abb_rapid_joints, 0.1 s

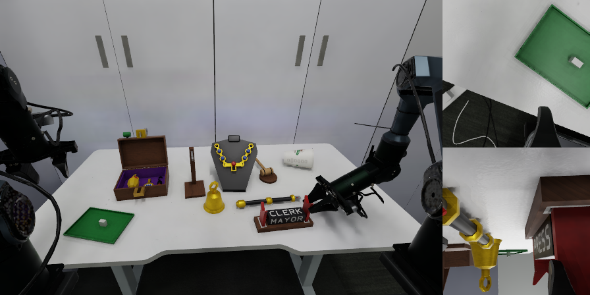R joints -27 146 -58 58 61 5, 257 -254 64, -7 84 -53, -100 -8 1, 29. L joints 22 79 -32 -1 30 1, 229 402 222, 23 10 -97, 38 -92 -1, 49. Camera -175 34 505, 87 -5 -48, -6 -100 0
T_ROB_R: MoveAbsJ [-26.8,146.2,-58.2,57.8,61.4,4.6], vmax, fine, tool0;
T_ROB_R: g_MoveTo 29.2;
T_ROB_L: MoveAbsJ [22.2,78.8,-31.8,-0.8,30.1,0.8], vmax, fine, tool0;
T_ROB_L: g_MoveTo 49.1;

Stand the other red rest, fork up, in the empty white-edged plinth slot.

T_ROB_R: MoveAbsJ [-27.1,147.7,-59.0,58.1,60.8,3.7], vmax, fine, tool0;
T_ROB_R: g_MoveTo 0.0;
T_ROB_L: g_MoveTo 49.5;
